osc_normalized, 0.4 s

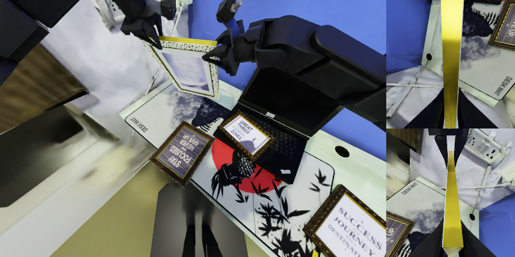R 569 -16 314, 50 78 -38, 85 -33 42, 15. L 621 128 323, 32 -31 -90, -84 33 -42, 15. Base. Camera 219 25 494, 50 1 -86, 0 -100 -1

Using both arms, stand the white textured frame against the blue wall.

[-0.024, -0.132, -0.011, 0.145, 0.104, -0.052, 1.00, -0.010, -0.176, 0.066, 0.129, 0.101, -0.060, 0.10, 0.000, 0.000, -0.004]
